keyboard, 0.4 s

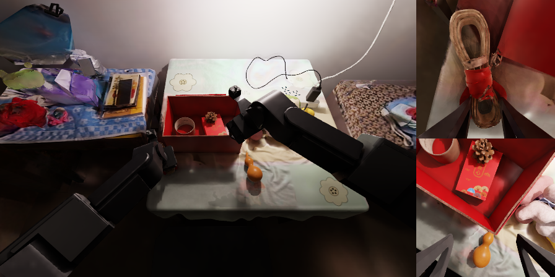R 109 485 311, -18 95 27, 81 -1 58, 78. L -143 627 251, 10 97 23, 94 -17 30, 36. Base. Camera 653, 1 87 50, 100 -1 0

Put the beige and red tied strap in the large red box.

R> d21 f22 s37 k3 q4 l1 z6 L> d1 f2 s3 x10
